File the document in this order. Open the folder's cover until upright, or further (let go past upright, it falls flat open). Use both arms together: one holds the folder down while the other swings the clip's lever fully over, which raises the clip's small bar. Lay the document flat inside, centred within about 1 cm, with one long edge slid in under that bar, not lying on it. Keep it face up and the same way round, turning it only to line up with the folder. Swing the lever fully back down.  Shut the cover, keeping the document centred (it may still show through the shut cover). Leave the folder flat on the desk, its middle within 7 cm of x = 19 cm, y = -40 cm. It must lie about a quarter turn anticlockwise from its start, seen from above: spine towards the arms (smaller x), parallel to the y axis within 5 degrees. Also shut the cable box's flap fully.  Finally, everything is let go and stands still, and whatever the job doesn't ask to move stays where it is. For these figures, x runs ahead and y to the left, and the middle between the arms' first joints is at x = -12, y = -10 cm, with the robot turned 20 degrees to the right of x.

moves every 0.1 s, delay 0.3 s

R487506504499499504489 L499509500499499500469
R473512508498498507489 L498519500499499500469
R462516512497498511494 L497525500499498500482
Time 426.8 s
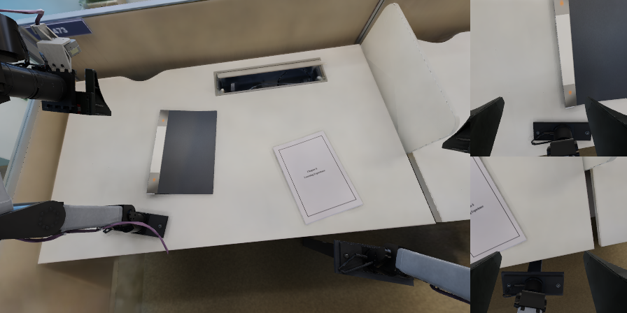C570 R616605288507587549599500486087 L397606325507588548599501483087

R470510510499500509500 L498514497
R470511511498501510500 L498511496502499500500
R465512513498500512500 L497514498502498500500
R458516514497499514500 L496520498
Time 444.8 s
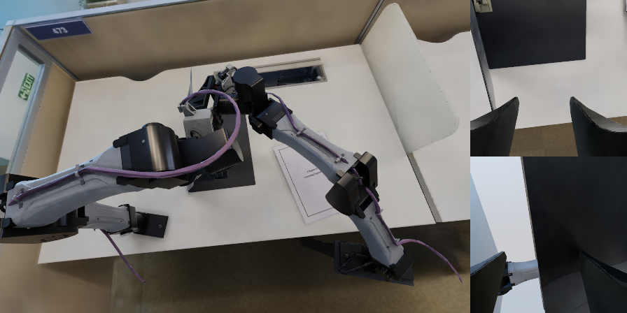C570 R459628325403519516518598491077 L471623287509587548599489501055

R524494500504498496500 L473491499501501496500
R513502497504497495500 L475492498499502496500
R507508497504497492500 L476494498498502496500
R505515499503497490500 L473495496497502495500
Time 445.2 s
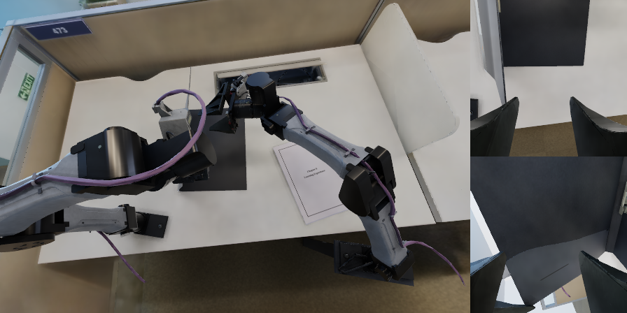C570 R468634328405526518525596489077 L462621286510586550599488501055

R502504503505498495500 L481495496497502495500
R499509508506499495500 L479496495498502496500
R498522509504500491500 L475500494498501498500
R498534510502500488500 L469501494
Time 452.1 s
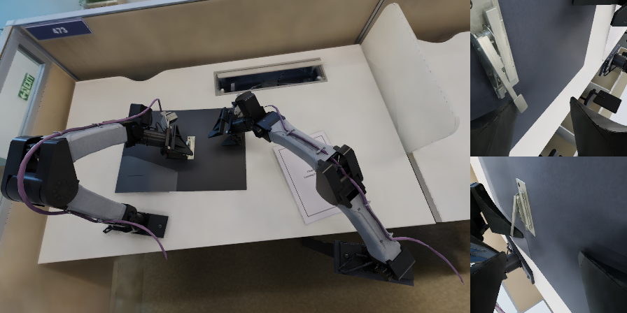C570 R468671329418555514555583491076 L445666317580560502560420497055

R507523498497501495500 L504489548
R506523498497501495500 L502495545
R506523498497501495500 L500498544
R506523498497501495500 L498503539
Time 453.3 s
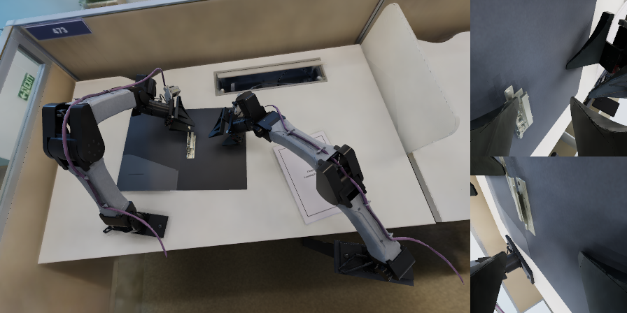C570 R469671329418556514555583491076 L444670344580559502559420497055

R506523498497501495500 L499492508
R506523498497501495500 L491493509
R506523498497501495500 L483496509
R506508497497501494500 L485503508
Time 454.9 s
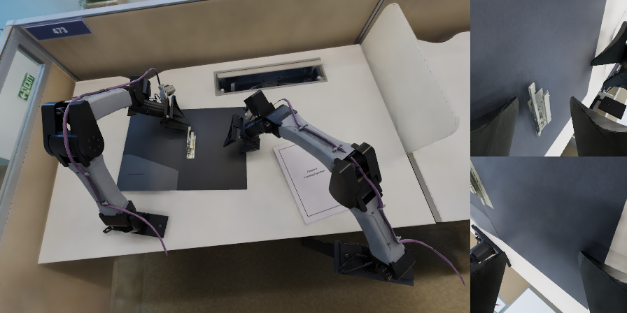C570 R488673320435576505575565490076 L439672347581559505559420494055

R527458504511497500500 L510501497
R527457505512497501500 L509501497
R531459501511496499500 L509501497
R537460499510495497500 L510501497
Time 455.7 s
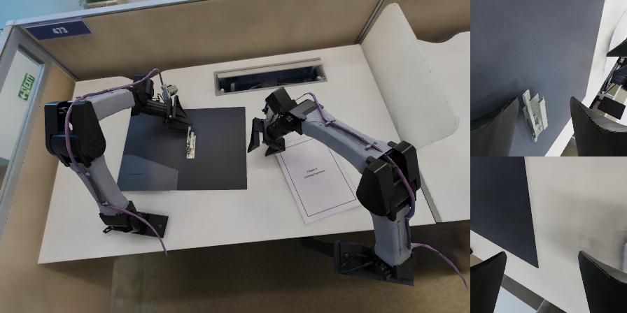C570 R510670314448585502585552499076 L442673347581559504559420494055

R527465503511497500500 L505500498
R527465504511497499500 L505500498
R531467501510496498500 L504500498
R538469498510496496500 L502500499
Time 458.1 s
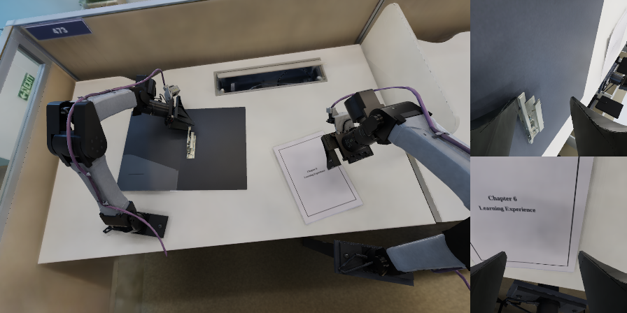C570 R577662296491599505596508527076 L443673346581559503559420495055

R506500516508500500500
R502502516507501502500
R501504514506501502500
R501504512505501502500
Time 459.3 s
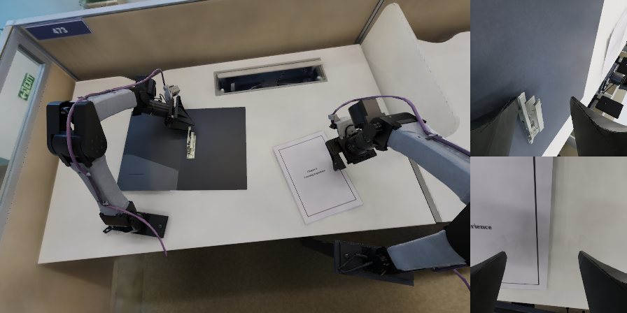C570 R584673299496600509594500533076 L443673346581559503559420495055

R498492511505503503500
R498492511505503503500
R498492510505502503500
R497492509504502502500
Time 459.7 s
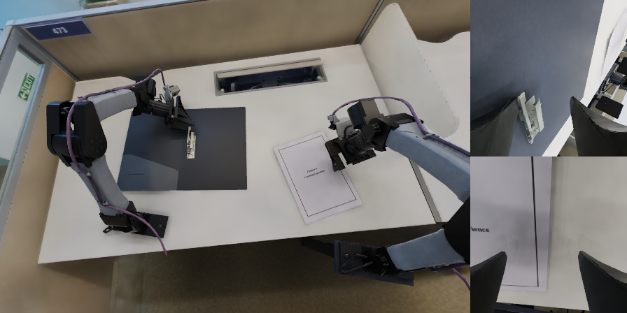C570 R584674299497600508595500532076 L443673346581559503559420495055

R497492507504501502500
R497492506503501502500
R497492506503500502500
R498493505503500501500
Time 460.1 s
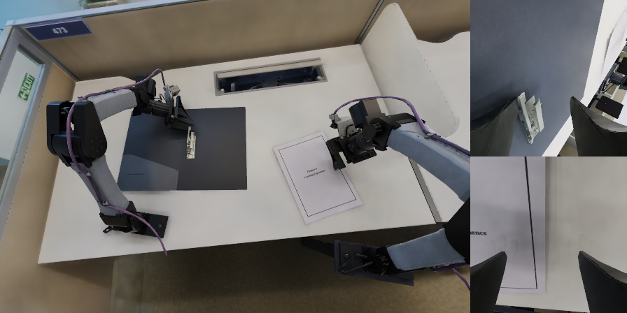C570 R585674300497599510595500531076 L443673346581559503559420495055

R499495502
R499496501
R499498501
hold
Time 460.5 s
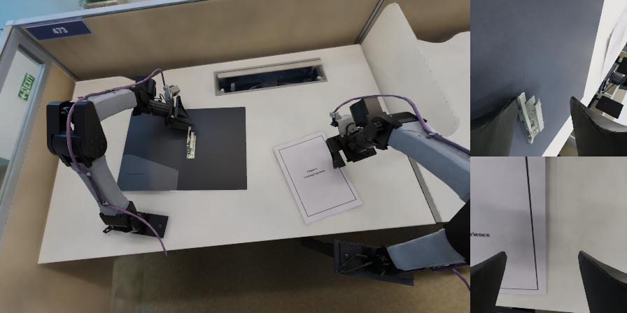C570 R584672301496599512595500531076 L443673346581559503559420495055

hold
hold
R499509500500500500474 L501501501
R499515499500500500474 L502501501
R500517495498500500485 L502501501
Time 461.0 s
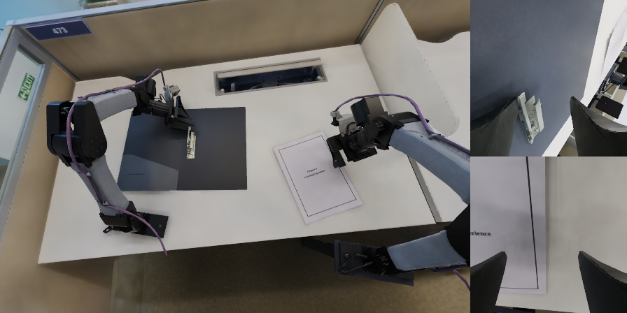C570 R584672301496599512595500531076 L443673346581559503559420495055

R501522487495500500500 L502501502
R501525485494499499500 L502501502
R501526484493499499500 L502501502
R502524484493499499500 L502501503500501500500
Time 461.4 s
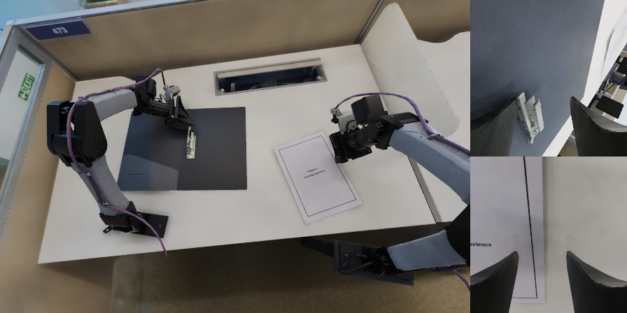C570 R584673305495598519595500530051 L443673346580559503559420495055

R502525483493500499500 L502501503
R502526482492500499500 L502500503
R502526481492500499500 L501500502
R502526482492499499500
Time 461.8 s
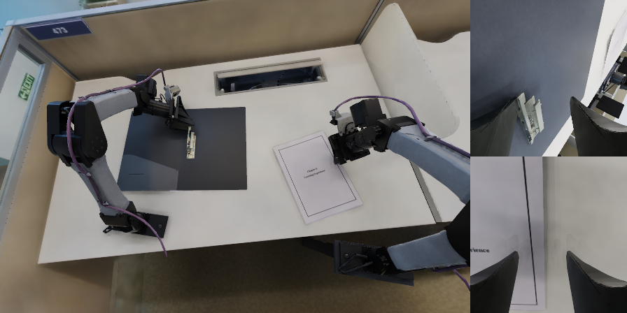C570 R584675305494598520595499530051 L444673346580560503560420495055

R502524482492499499500
R502522483492499499500
R502520484492499498500
R502519484492499498500
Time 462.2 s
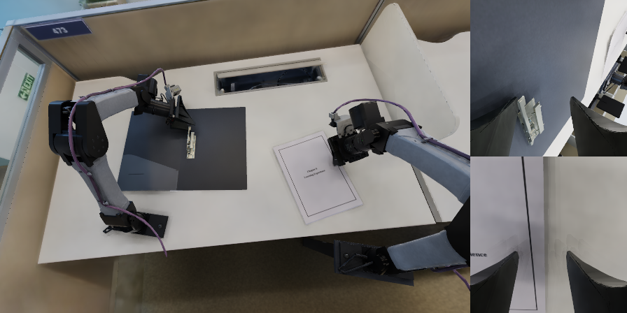C570 R584677304494598520595500531051 L444673347580560503560420495055

R503519484492500498500
R503519484492500498500
R503516487493500499500
R502512489495500499500
R502511490495500499500
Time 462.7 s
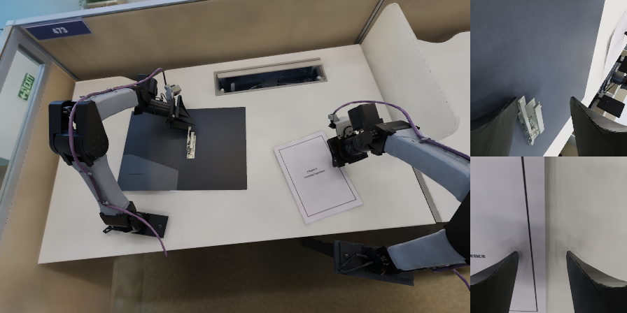C570 R584679302494598517595500531051 L444673347580560503560420494055

R502511489495500499460
R502511490495500499460
R504511490496500497467
R505511490495499497486
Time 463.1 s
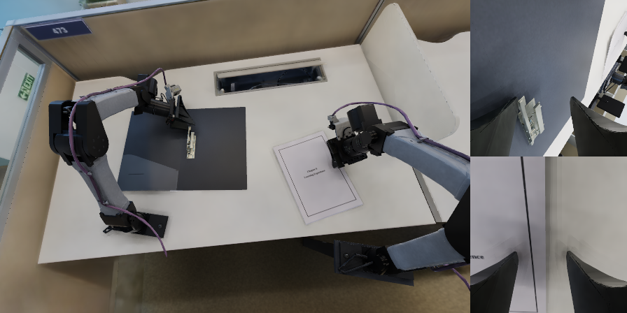C570 R583679302492598517595502530034 L444673347580560503560420494055

R503511489495499498492
R503510490495499498492
R503511490495500498492
R503510490495500498492
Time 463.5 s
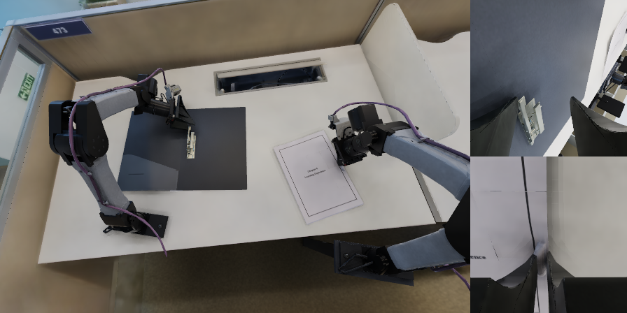C570 R584679302494598517595501530009 L444673347580559503559420494055

R503510489495500498492
R503510490495499498492
R503510490495499498492
R503510490495499498492
R503510490495500498492
R503510490495500498492
R503510490495500498492
R502491490494500502492
R502472490493501506492
R498456496494502512492
R494443515501504517492
R490438519504506521492
R488438516503507524492
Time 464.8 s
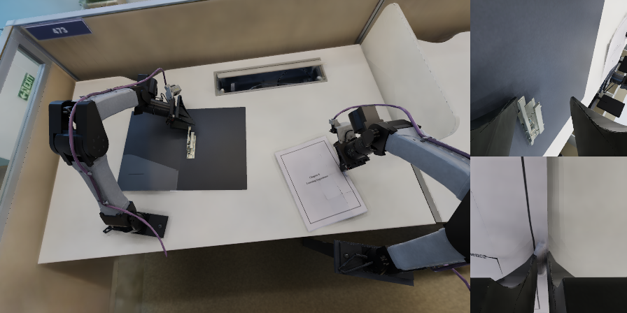C570 R585675296491599504596508527009 L444673347580559503559420494055

R485436515503508526492
R481435516505509526492
R476435516506510527492
R472434514505511527492
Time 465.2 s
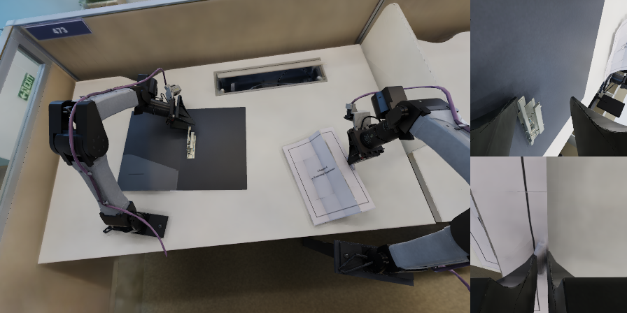C570 R584658299471596503595528517009 L444673347580559503559420494055

R469432514506512527492
R467430514506512526492
R461435514505511525492
R456438515505510523492
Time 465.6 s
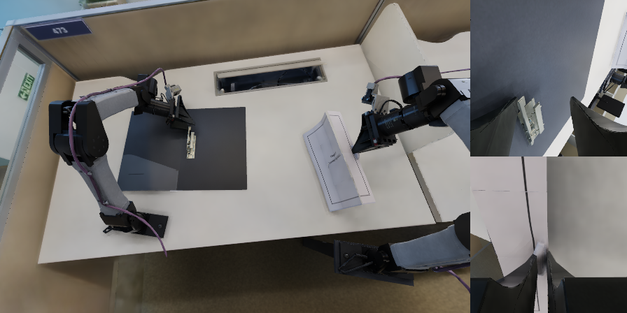C570 R578641304450586510587549508009 L444673347580559503559420494055

R453450513502507519492
R449458513502504515492
R451466512501502513492
R454475513499502511492
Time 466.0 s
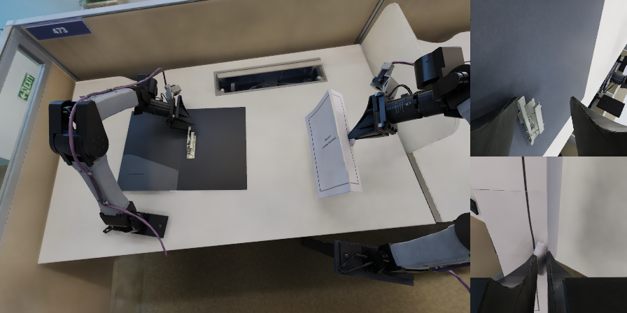C570 R565626310435573519575567501009 L444673347580559503559420494055

R455481514497501510492
R454484514496500509492
R465485510498500507492
R465484510499500507492
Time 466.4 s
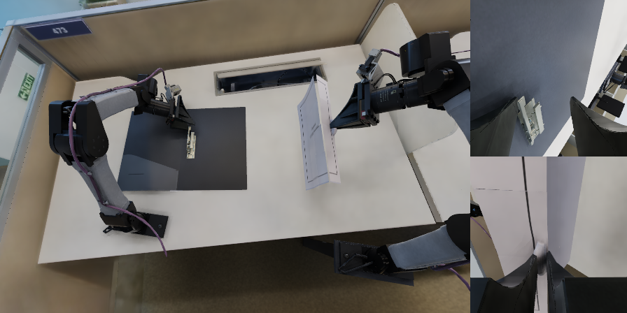C570 R552622314429568520569572500009 L444673347580559503559420494055

R463482512499500507492
R456482514499499507492
R465485509499499506492
R465486509499500507492
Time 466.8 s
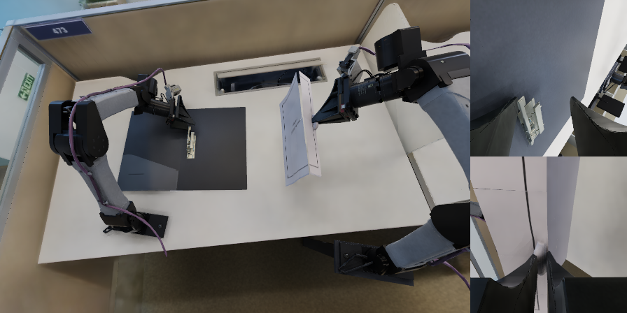C570 R541620318426564518565576498009 L444673347580559503559420494055

R463484511500500507492
R456483512500499508492
R465486506499499507492
R465487504499499508492
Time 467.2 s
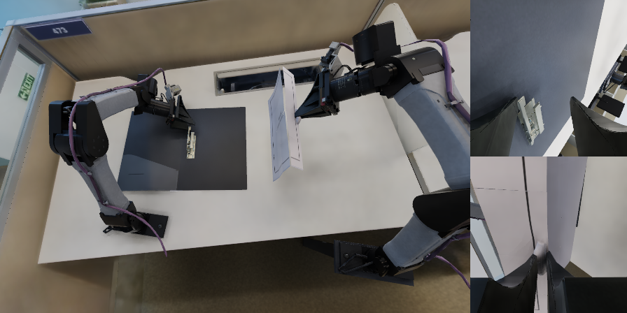C570 R530619323423561517562579497009 L444673347580559503559420494055

R462486504500500509492
R454486504500499510492
R464488499498499507492
R464491498498499508492
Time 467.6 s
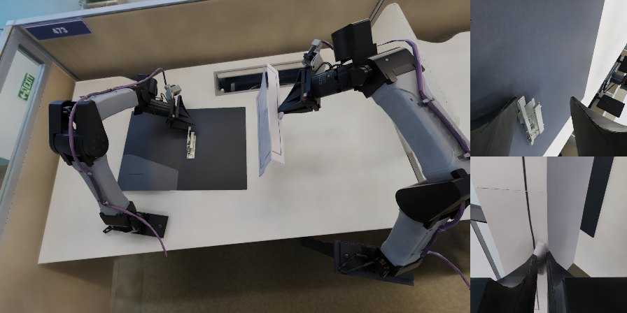C570 R519619326419556517557582498009 L444673347580559503559420494055

R462489500499500510492
R456491497499500511492
R466500493495499507492
R466507493492499506492
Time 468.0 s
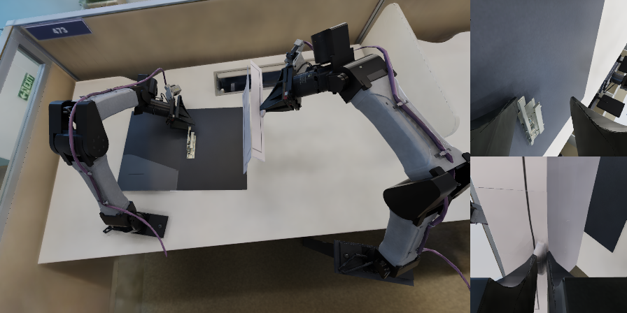C570 R506616328414548519549587501009 L444673347580559503559420494055

R463506497494500507492
R457505496495500509492
R466506493495500506492
R466507494494500505492
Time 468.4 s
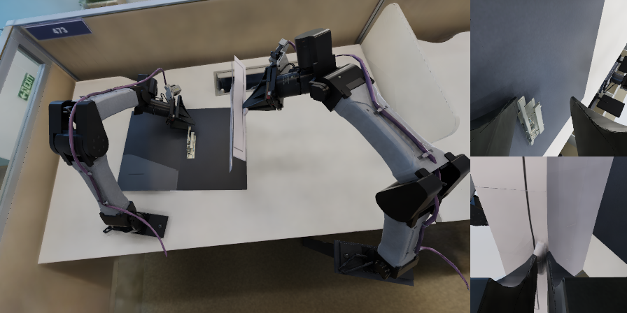C570 R494616328410540518541591501009 L444673347580559503559420494055

R463506499495501507492
R457505501497501508492
R466502499497502506492
R465495499498502507492
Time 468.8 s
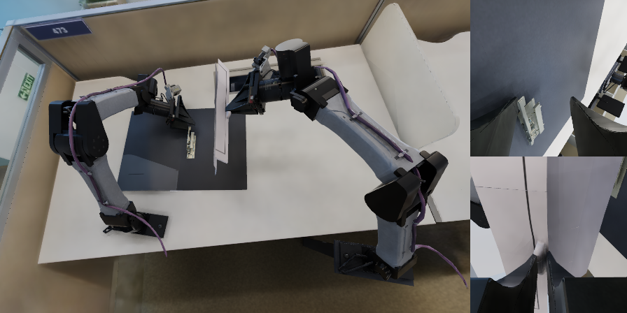C570 R482617327406532516532595500009 L444673347580559503559420494055

R462488502500503509492
R456488503501502510492
R465493501499502507492
R492504500499502496492
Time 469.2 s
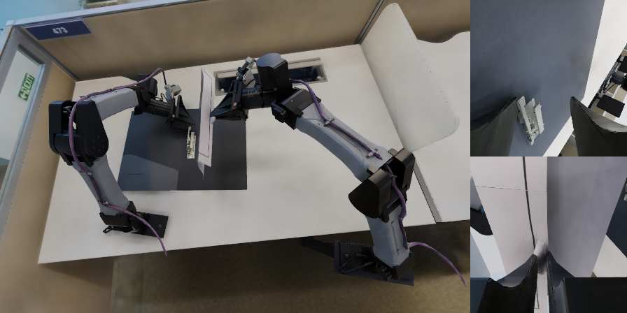C570 R470620327404525514525597498009 L444673347580559503559420494055

R517508502501503487492
R519498504505502490492
R526488508511501491492
R533486508512501488492
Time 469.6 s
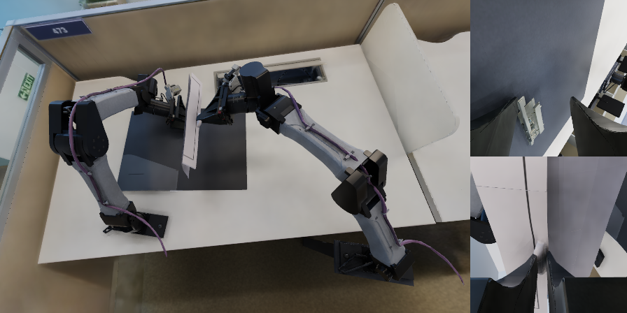C570 R464629324406532511531594489009 L444673347580559502559420494055

R530482507513500490492
R532477508515500492492
R535476506515499491492
R540479504513499489492
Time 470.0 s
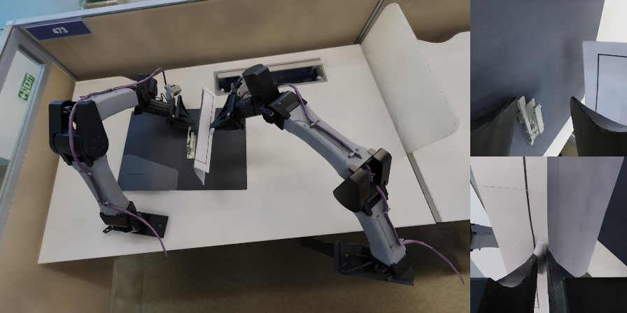C570 R473638325413549509548587486009 L444673347580559502559420494055

R542482505514499488492
R542484506514498487492
R539486505513498488492
R538491507513498487492
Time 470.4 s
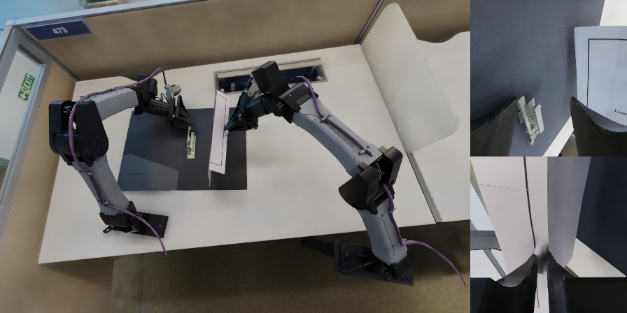C570 R485642324422561509560579487009 L444673347580559502559420494055

R538494507513498485492
R533492506512498486492
R532494508513498487492
R532498509513498488492
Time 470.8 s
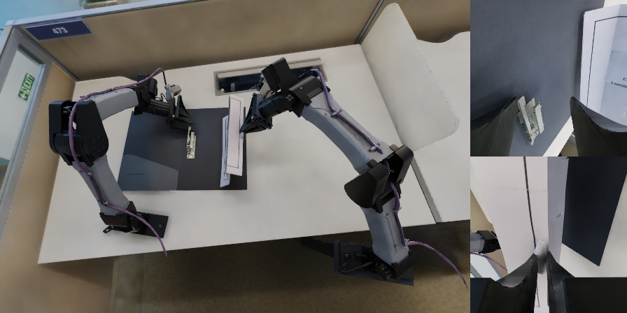C570 R499649323435576507575565489009 L444673347580559502559420494055

R534501507510498487492
R536507505508499488492
R535511505508499490492
R535515504508499491492
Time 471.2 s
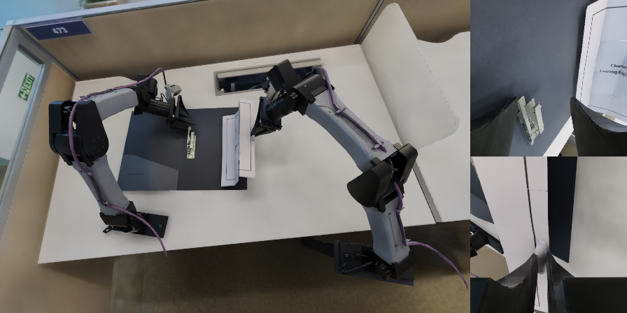C570 R506654324445583509583556493009 L444673347580559502559420494055

R526503505508499493492
R522501505507498498492
R520501506508498503492
R523507503506499505492
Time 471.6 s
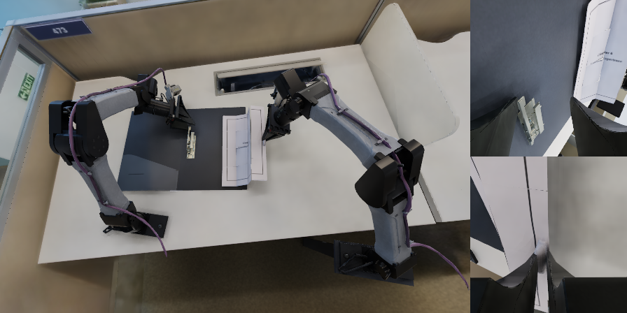C570 R516665323454589508588546494009 L444673347580559502559420494055

R522506501505499506492
R514497500504498506492
R510492500504497503492
R507488502505497501492
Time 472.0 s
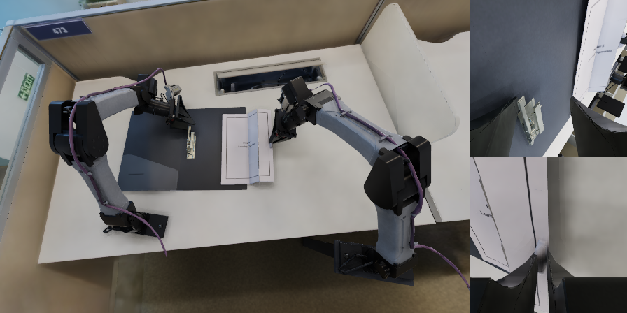C570 R523674325453587512588548494009 L444673347580559502559420494055

R507489503506498500492
R508490504506498499492
R509491504505499499492
R510493504504499498492
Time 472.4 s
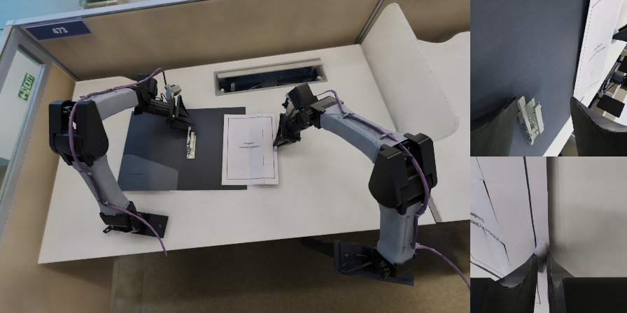C570 R526678324452587510587548495009 L444673347580559502559420494055

R512494504504500497492
R511494504504500497492
R513495504504501498492
R514496504503501498492
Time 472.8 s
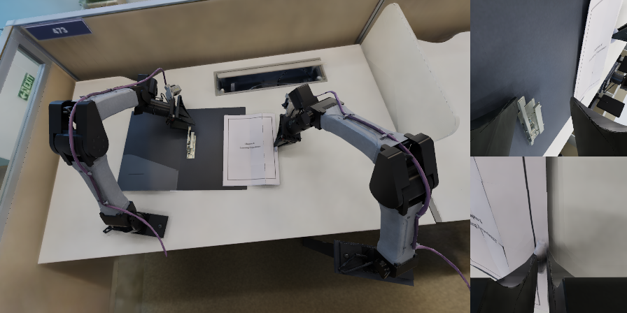C570 R526678323452587511588548497009 L444673347580559502559420494055

R514496503503501497492
R513496503503501497492
R512495504503501497492
R511495504503500497492
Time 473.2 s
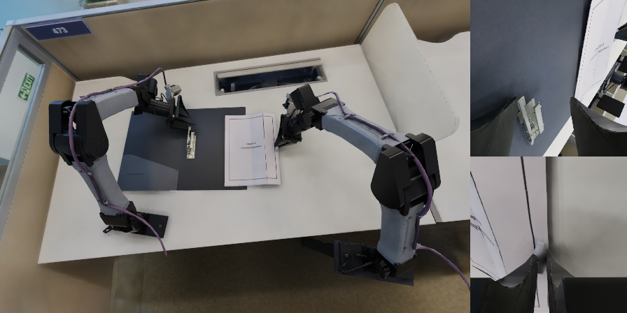C570 R527679323452587511587549497009 L444673347580559502559420494055

R510495504503500497492
R510495504503500497492
R509495503503501497492
R508496503502501497492
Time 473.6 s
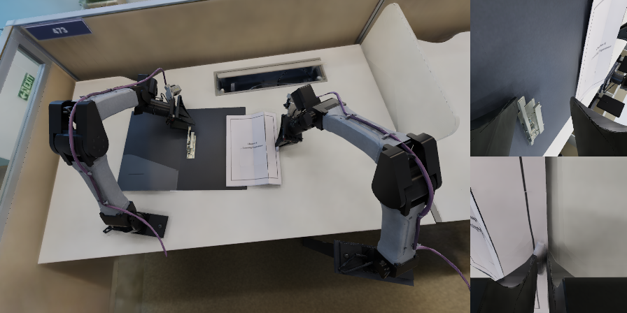C570 R528679324451587511587549498009 L444673347580559502559420494055

R504496502
R499496501
R498495502
R497496501
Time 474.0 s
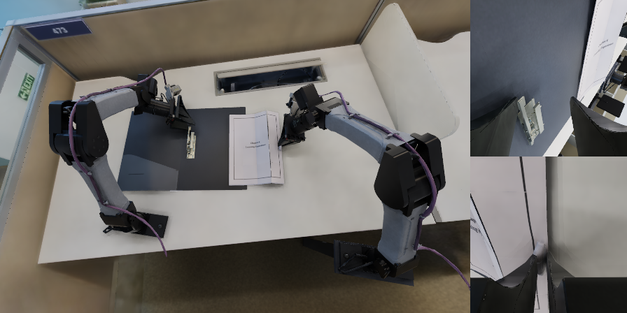C570 R531679324454588513589546497009 L444673347580559502559420494055

R497496501
R496496501
R497496501
R497496501
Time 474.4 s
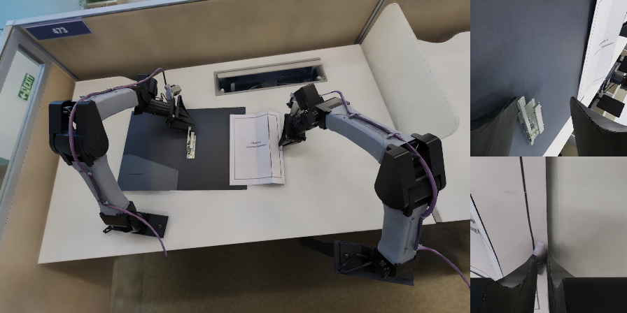C570 R531678324455588513589545498009 L444673347580559502559420494055

R497496501
R497496501
R497496501
R497496501
R498497502
R498497502
R499498501
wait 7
R489500501500500494492
R480500502500500486492
R468503504501500483492
